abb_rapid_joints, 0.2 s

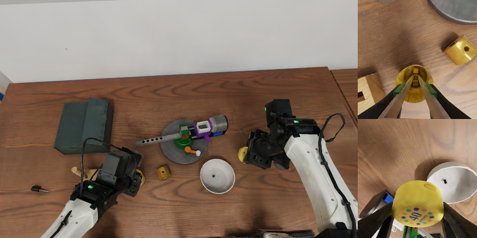R joints -5 83 66 -66 -12 109, 271 -241 160, 13 19 -97, -91 41 -4, 53. L joints -23 67 35 -32 0 1, 242 146 95, 41 -18 -89, -40 -91 0, 31. Camera 55 -3 819, 48 -3 -88, -6 -100 -1
T_ROB_R: MoveAbsJ [-5.2,82.8,66.1,-66.4,-11.7,109.2], vmax, fine, tool0;
T_ROB_R: g_MoveTo 53.1;
T_ROB_L: MoveAbsJ [-22.8,67.0,34.8,-31.5,0.5,0.6], vmax, fine, tool0;
T_ROB_L: g_MoveTo 30.6;

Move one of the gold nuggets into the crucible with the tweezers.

T_ROB_R: g_MoveTo 43.1;
T_ROB_L: g_MoveTo 24.3;
